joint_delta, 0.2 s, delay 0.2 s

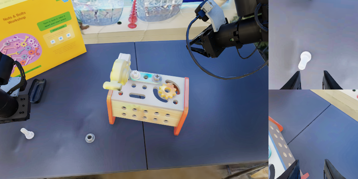R joints 26 97 91 -38 -11 -10, 409 -161 254, 55 49 -68, 66 -75 -1, 32. L joints -8 87 66 -58 -7 -10, 299 379 117, 19 9 -98, 5 -100 -8, 29. Camera 15 71 631, 55 -8 -83, -12 -99 1

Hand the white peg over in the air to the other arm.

R500500500500500500501 L545467455508539536501
